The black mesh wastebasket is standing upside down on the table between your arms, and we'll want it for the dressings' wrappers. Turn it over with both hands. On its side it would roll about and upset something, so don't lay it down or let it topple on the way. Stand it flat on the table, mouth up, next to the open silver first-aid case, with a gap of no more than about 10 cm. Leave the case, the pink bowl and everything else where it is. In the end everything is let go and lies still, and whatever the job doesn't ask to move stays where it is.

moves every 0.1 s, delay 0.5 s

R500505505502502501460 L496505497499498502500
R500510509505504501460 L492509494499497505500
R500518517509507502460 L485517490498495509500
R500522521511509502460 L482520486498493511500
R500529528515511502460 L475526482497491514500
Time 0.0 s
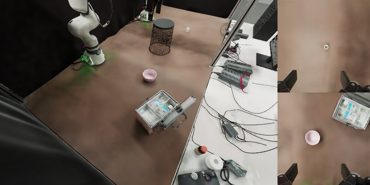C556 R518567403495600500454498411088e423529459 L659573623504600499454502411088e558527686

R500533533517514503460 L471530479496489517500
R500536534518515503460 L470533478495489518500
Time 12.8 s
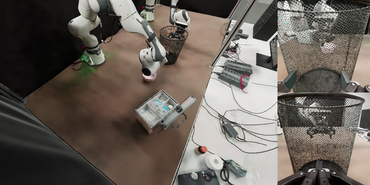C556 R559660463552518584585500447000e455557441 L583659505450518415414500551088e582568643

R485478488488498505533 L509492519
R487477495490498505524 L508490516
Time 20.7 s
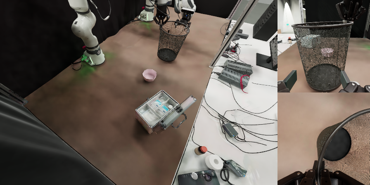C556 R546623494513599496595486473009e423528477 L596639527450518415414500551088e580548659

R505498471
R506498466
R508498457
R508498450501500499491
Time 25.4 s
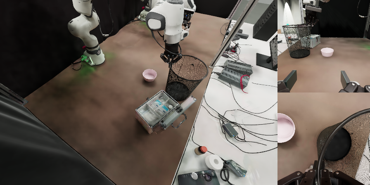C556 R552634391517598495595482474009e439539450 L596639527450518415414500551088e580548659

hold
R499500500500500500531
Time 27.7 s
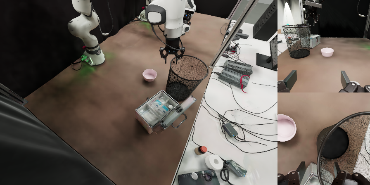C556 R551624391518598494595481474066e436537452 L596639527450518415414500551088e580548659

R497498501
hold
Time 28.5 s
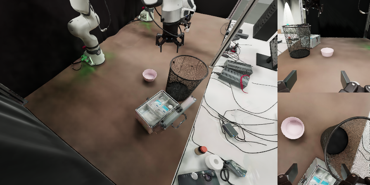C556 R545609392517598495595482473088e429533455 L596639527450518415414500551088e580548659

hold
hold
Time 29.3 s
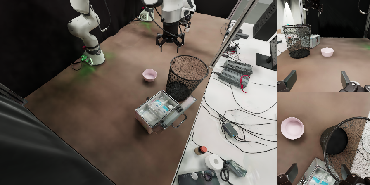C556 R545609392517598495595482474088e429533455 L596639527450518415414500551088e580548659

hold
hold
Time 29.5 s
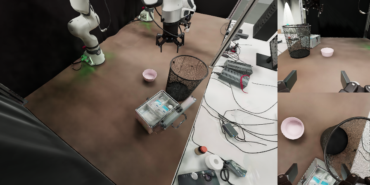C556 R545609392517598495595482474088e429533455 L596639527450518415414500551088e580548659

done
